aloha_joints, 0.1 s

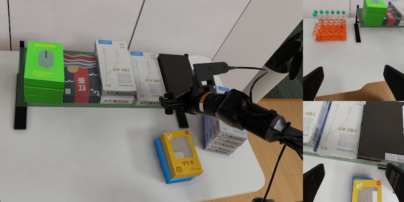R joints 25 75 -48 -31 32 44, 332 -201 221, 65 7 -75, 9 -100 -1, 99. L joints -6 1 -28 -1 65 -1, 101 293 267, 84 -13 -53, -12 -99 6, 100. Camera -110 200 859, 52 -38 -76, -25 -92 29
[-0.104, 0.026, -0.490, -0.023, 1.134, -0.026, 1.00, 0.442, 1.307, -0.837, -0.534, 0.557, 0.762, 0.99]

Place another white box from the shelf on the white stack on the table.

[-0.104, 0.026, -0.490, -0.023, 1.134, -0.026, 1.00, 0.667, 1.544, -1.104, -0.736, 0.732, 1.120, 1.00]
